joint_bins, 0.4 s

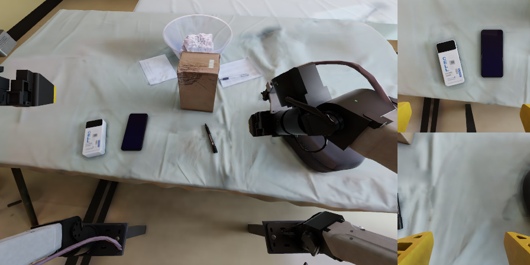R joints 24 73 57 -46 11 16, 293 -214 164, 49 2 -87, 9 -100 3, 59. L joints 12 77 98 -84 7 12, 275 347 314, 45 -3 -89, -3 -100 2, 93. Camera 45 -10 566, 48 -1 -87, -1 -100 0

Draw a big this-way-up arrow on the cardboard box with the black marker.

128 128 128 128 128 128 163 128 128 128 128 128 128 255
